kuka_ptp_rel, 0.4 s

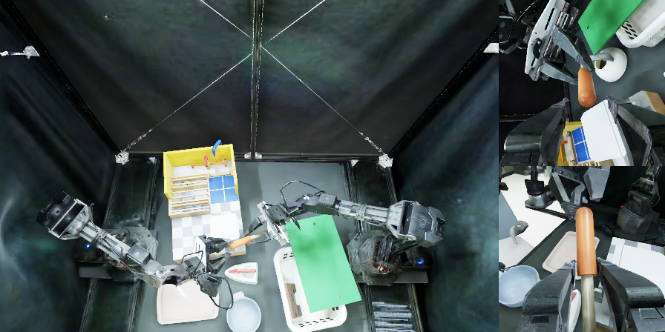R joints -22 -1 27 95 48 -113, 7 14 266, -48 84 -25, 87 50 1, 20. L joints -29 -16 27 63 56 -25, -29 74 301, 42 -78 -47, -64 11 -76, 40. Camera -218 11 1244, 44 0 -90, 2 -100 0

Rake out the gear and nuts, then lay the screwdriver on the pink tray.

R: GRIP(0.0)
L: PTP_REL {A1 2.45, A2 1.78, A3 -0.08, A4 0.87, A5 -2.92, A6 -0.56}
L: GRIP(39.8)
